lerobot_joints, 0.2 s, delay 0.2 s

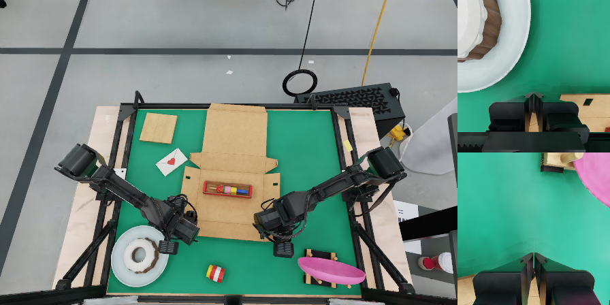R joints 22 107 62 -37 -20 28, -183 -160 31, -37 2 -93, -93 8 37, 0. L joints -29 102 60 -48 0 -25, -146 207 32, 0 1 -100, 100 -8 0, 0. Camera -284 9 1012, 40 1 -91, 1 -100 -1
{"right_j1.pos": 21.5, "right_j2.pos": 106.6, "right_j3.pos": 62.4, "right_j4.pos": -36.5, "right_j5.pos": -19.9, "right_j6.pos": 28.3, "right_grip.pos": 0, "left_j1.pos": -29.0, "left_j2.pos": 102.5, "left_j3.pos": 60.3, "left_j4.pos": -48.5, "left_j5.pos": -0.2, "left_j6.pos": -24.8, "left_grip.pos": 0}

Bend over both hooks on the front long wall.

{"right_j1.pos": 21.8, "right_j2.pos": 106.1, "right_j3.pos": 61.8, "right_j4.pos": -35.6, "right_j5.pos": -19.7, "right_j6.pos": 28.2, "right_grip.pos": 0, "left_j1.pos": -28.9, "left_j2.pos": 101.8, "left_j3.pos": 59.6, "left_j4.pos": -47.6, "left_j5.pos": -0.3, "left_j6.pos": -24.7, "left_grip.pos": 0}
